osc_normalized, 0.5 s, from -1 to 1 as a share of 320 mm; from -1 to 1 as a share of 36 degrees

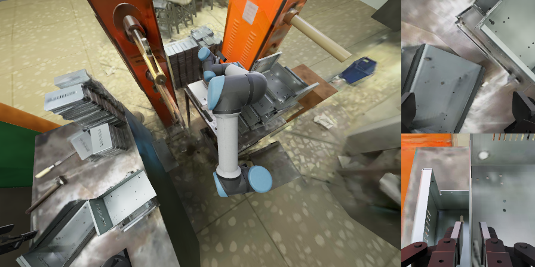R 738 -778 109, -6 -67 -74, -100 7 1, 16. L 328 410 326, 0 -2 -100, -66 -75 1, 85. Camera 151 -182 792, 31 -20 -93, -53 -85 0

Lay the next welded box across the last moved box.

[-0.002, 0.012, 0.059, 0.000, 0.000, 0.000, 0.14, 0.000, 0.000, 0.000, 0.000, 0.000, 0.000, -1.00]
